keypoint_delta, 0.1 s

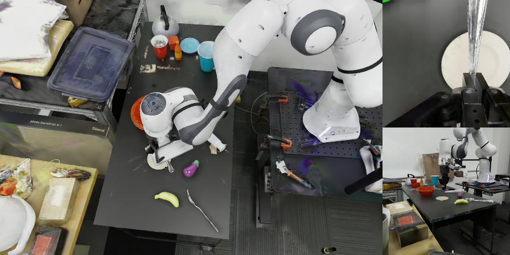R -116 984 404, -3 100 1, -89 -2 -46, 7. Camera 1064, -1 89 46, 100 1 0

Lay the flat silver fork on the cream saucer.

R481547498504500496515501502
